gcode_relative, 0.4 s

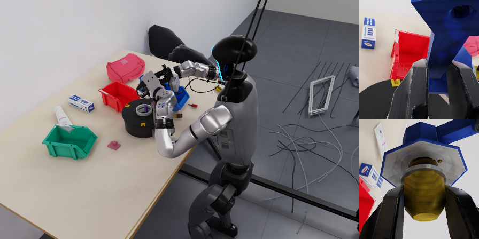R 368 -12 217, 64 73 -23, 3 27 96, 27. L 356 58 241, 94 -31 -13, -26 -92 28, 14. Camera -285 827 881, 40 -66 -64, -85 -52 0

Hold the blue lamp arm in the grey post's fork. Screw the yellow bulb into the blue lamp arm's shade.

T1 G91 G1 X1.4 Y0.6 Z-0.2 A-10.9 B-26.5 C10.6 S0.0
T2 G91 G1 X0.8 Y1.9 Z0.5 A0.0 B0.0 C0.0 S0.0
